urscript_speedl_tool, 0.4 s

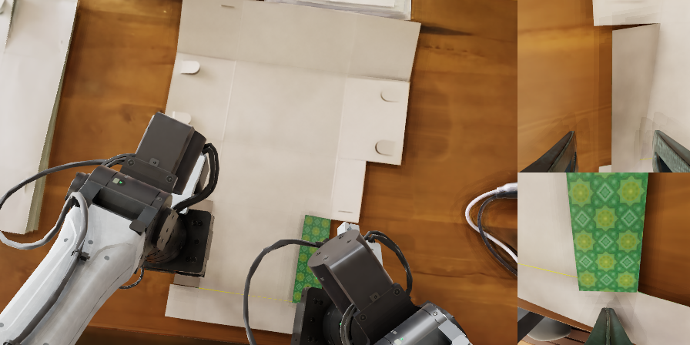R 55 931 7, -41 91 6, 90 41 -15, 0. L -90 925 87, 14 99 -6, 98 -15 -15, 48. Camera 951, 0 98 19, 100 0 0

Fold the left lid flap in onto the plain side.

speedl(in_tool([0.000, 0.001, 0.002, 0.00, 0.00, 0.00]), a=5) # right
rq_move(255) # right
speedl(in_tool([0.000, 0.001, -0.001, -0.01, 0.00, 0.00]), a=5) # left
rq_move(126) # left
